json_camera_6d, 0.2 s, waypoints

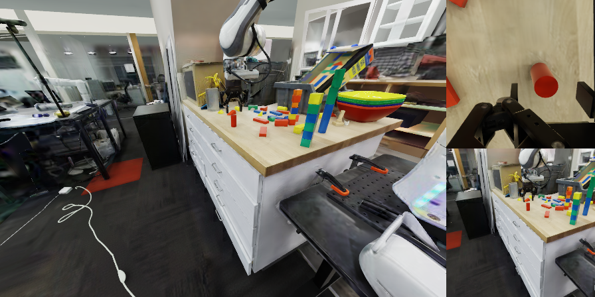R 54 -187 700, 6 88 47, -97 17 -20, 66. Camera 250, -6 -88 -47
{"arm": {"position": [0.054, -0.187, 0.700], "rotation": [0.254, 0.444, -0.859, -0.966, 0.169, -0.198], "gripper": 0.066}}

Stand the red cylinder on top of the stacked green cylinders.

{"arm": {"position": [0.054, -0.161, 0.718], "rotation": [0.255, 0.442, -0.860, -0.965, 0.169, -0.199], "gripper": 0.067}}
